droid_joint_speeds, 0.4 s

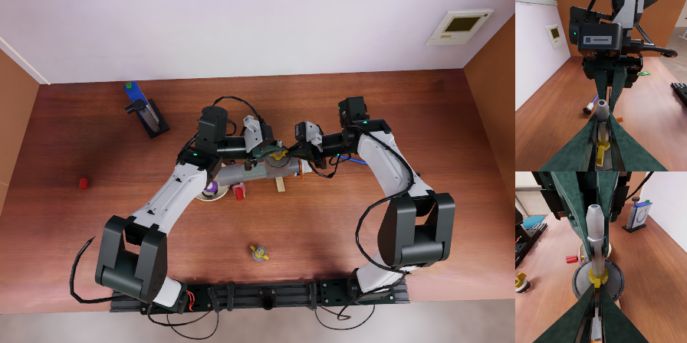R joints 3 104 77 -50 -64 -75, 355 -76 190, 5 90 -43, 100 -5 0, 6. L joints -22 99 65 3 58 27, 357 -43 227, 12 -96 -27, -99 -12 0, 14. Camera 37 15 903, 35 0 -94, -4 -100 -1

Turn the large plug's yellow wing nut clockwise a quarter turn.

[0.12, -0.63, -0.83, 1.29, 0.49, 1.19, 1.00, 0.00, 0.00, 0.01, -0.01, 0.03, -0.01, 1.00]
